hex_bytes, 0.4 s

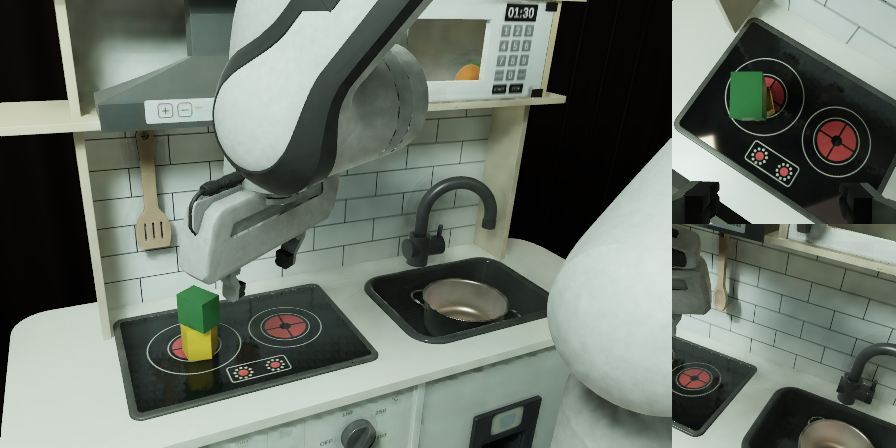R -68 279 532, -10 99 9, 55 -2 84, 69. Camera 397, 1 39 92, 100 -4 0

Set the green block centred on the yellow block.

8037FB8027FA8037FF1B0
